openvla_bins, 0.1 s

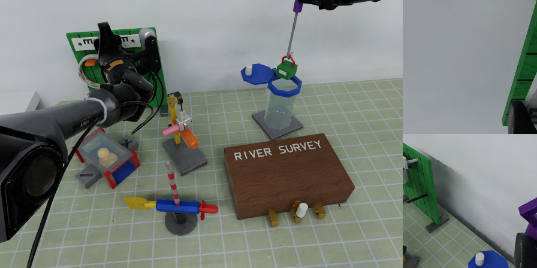R 191 -256 524, -65 -17 74, 68 -57 46, 16. L -213 -201 650, -43 -61 67, 4 72 69, 28. Camera 588, -5 -66 -75

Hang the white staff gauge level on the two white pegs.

128 128 128 128 128 128 0 128 128 128 128 128 128 0
